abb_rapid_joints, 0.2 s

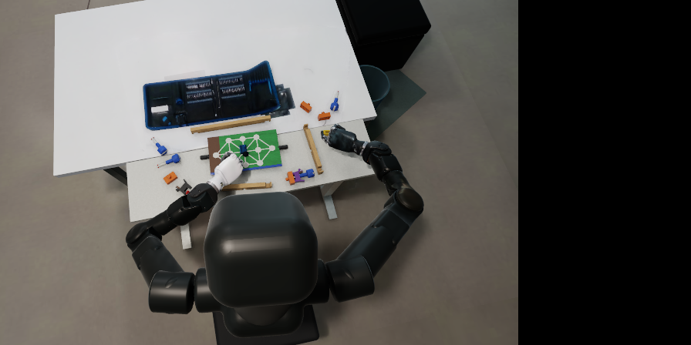R joints -42 -50 55 41 -96 -8 -49, 534 -322 43, 65 6 -76, 0 100 9, 57, tips -34 79 169, -36 153 179, -33 94 115, -52 95 113, -70 99 108. L joints -30 33 -47 -25 98 -13 -33, 429 85 78, 68 10 -72, 32 -93 16, 46, tips 3 85 165, 5 150 178, 14 99 112, 32 102 111, 50 107 111. Camera 25 -5 1151, 31 -2 -95, -8 -100 -1
T_ROB_R: MoveAbsJ [-41.8,-50.3,54.8,40.5,-96.0,-7.9,-49.2], vmax, fine, tool0;
T_ROB_R: g_MoveTo 56.5;
T_ROB_R: Set_thumb [-33.6,79.1,168.9];
T_ROB_R: Set_index [-36.3,152.6,179.4];
T_ROB_R: Set_middle [-33.1,93.6,115.2];
T_ROB_R: Set_ring [-52.0,94.9,112.8];
T_ROB_R: Set_little [-70.2,98.6,108.4];
T_ROB_L: MoveAbsJ [-29.6,33.3,-46.8,-25.2,98.1,-12.8,-32.6], vmax, fine, tool0;
T_ROB_L: g_MoveTo 45.8;
T_ROB_L: Set_thumb [3.1,84.9,165.2];
T_ROB_L: Set_index [5.1,150.4,178.4];
T_ROB_L: Set_middle [13.6,99.3,111.5];
T_ROB_L: Set_ring [32.1,102.3,110.8];
T_ROB_L: Set_little [49.5,107.1,110.5];

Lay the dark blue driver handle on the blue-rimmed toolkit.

T_ROB_R: g_MoveTo 61.8;
T_ROB_R: Set_thumb [-33.6,79.8,168.8];
T_ROB_R: Set_index [-36.4,152.1,179.4];
T_ROB_L: MoveAbsJ [-36.1,31.6,-55.9,-17.0,108.5,-12.5,-24.6], vmax, fine, tool0;
T_ROB_L: g_MoveTo 52.5;
T_ROB_L: Set_thumb [3.1,85.0,165.2];
T_ROB_L: Set_index [5.2,149.6,178.3];
